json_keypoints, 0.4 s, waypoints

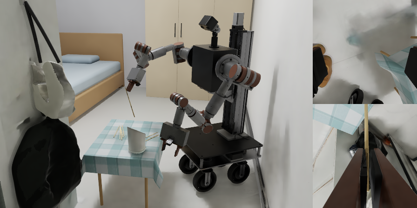R 570 18 401, 55 24 -80, -13 97 20, 4. L 460 444 160, 24 0 -97, 60 -78 15, 72. Camera 988 1678 923, -32 -88 -34, -94 34 0
{"right": {"points": [504.2, -10.2, 497.6, 571.5, 6.6, 398.9, 568.5, 29.5, 403.6]}, "left": {"points": [430.8, 444.1, 276.1, 487.9, 408.2, 166.7, 432.4, 480.1, 152.7]}}

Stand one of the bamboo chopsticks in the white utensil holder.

{"right": {"points": [521.1, 70.6, 501.7, 598.0, 91.3, 411.4, 591.4, 110.2, 412.3]}, "left": {"points": [430.8, 444.2, 276.1, 487.9, 408.4, 166.7, 432.3, 480.3, 152.8]}}
